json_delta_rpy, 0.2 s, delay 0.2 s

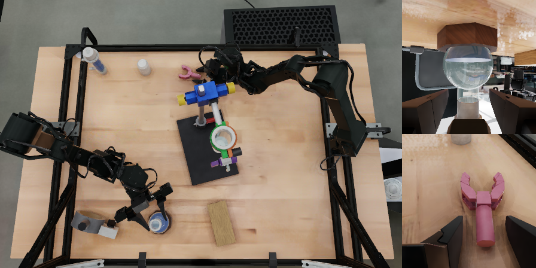R 258 15 11, 24 83 -50, 96 -27 1, 37. L -240 136 77, -82 -46 -34, 49 -87 0, 51. Camera -160 -3 949, 21 1 -98, 0 -100 -1

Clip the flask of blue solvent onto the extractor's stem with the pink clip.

{"left": {"position": {"x": -1.4, "y": -0.3, "z": -1.2}}}
